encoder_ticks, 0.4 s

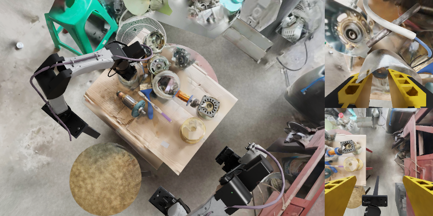R joints -13 77 97 -83 -6 -11, 276 -355 294, 45 1 -89, 1 -100 -1, 94. L joints -18 103 70 -53 -3 -18, 320 216 48, 8 3 -100, 0 -100 -3, 28. Camera 90 -172 1304, 16 13 -98, 63 -77 0
1903,2927,3147,1101,1983,1919,94,1845,3219,2844,1441,2018,1845,28

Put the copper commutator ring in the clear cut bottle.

1903,2927,3147,1101,1983,1919,94,1847,3217,2844,1443,2032,1852,0
